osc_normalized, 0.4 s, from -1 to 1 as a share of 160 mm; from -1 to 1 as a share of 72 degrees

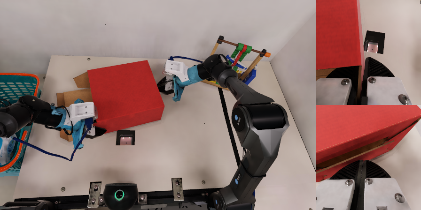R 425 -99 70, 14 66 -74, 98 -17 3, 0. L 255 118 62, 7 -66 -75, -99 -12 2, 4. Camera 2 -1 711, 47 -12 -88, -5 -99 10

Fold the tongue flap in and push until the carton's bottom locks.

[-0.012, 0.029, 0.003, 0.000, 0.000, 0.000, 1.00, 0.000, 0.000, 0.000, 0.000, 0.000, 0.000, 1.00]
